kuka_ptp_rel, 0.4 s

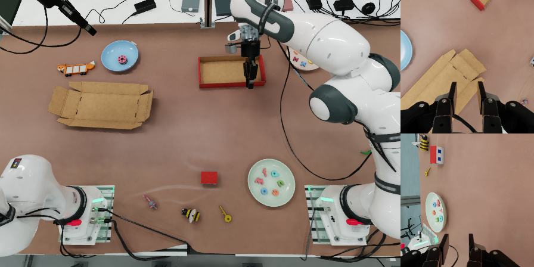R joints 32 59 -9 -46 24 60 -67, 467 -170 172, -74 -6 -67, 66 4 -75, 31. L joints 89 -1 -89 -103 -25 98 51, 544 401 405, -7 -41 -91, -73 -60 32, 30. Camera -12 26 938, 33 2 -94, -1 -100 -2

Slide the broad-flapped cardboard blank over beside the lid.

R: GRIP(31.9)
L: PTP_REL {A1 -13.55, A2 4.79, A3 19.23, A4 1.28, A5 0.23, A6 -0.29, A7 -23.08}
L: GRIP(30.2)
